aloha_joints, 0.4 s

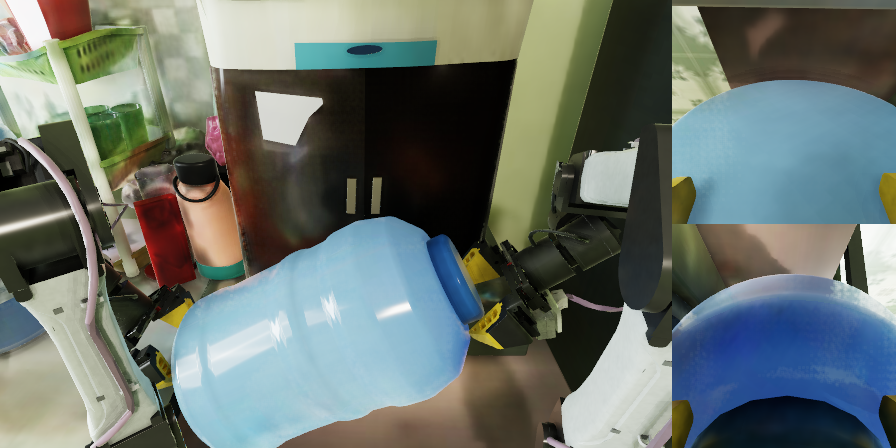R joints -13 81 55 -78 -48 69, 203 -150 245, 1 76 -65, -100 -1 -3, 94. L joints 35 94 52 -72 27 -51, 185 269 158, -1 -58 -82, 100 3 -4, 94. Camera -243 -1 645, 85 6 -52, 5 -100 -3
[0.618, 1.634, 0.910, -1.249, 0.478, -0.896, 1.00, -0.229, 1.410, 0.962, -1.366, -0.839, 1.212, 1.00]

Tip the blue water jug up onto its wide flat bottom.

[0.457, 1.632, 0.812, -1.233, 0.679, -1.004, 1.00, -0.206, 1.327, 1.193, -1.625, -0.912, 1.307, 1.00]
